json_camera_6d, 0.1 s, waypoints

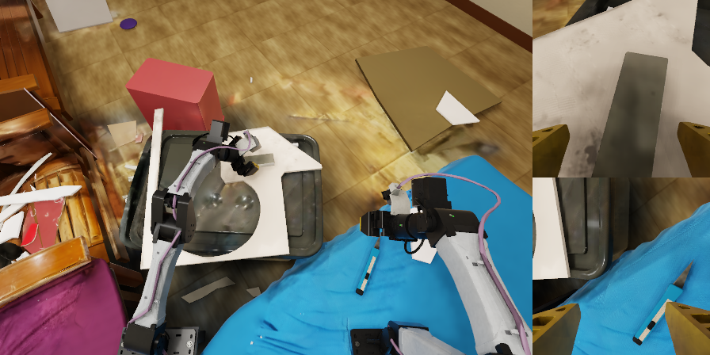R 296 132 733, -28 17 94, 95 14 26, 66. L -56 -75 1018, 65 6 75, 39 83 -40, 85. Camera 878, -1 -47 -88
{"right": {"position": [0.296, 0.132, 0.733], "rotation": [0.091, -0.974, 0.207, 0.955, 0.145, 0.260], "gripper": 0.066}, "left": {"position": [-0.056, -0.075, 1.018], "rotation": [0.646, -0.561, -0.518, 0.394, 0.826, -0.403], "gripper": 0.085}}

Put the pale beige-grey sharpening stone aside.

{"right": {"position": [0.296, 0.132, 0.732], "rotation": [0.090, -0.974, 0.207, 0.956, 0.143, 0.257], "gripper": 0.066}, "left": {"position": [-0.053, -0.065, 1.038], "rotation": [0.651, -0.570, -0.501, 0.396, 0.818, -0.416], "gripper": 0.087}}
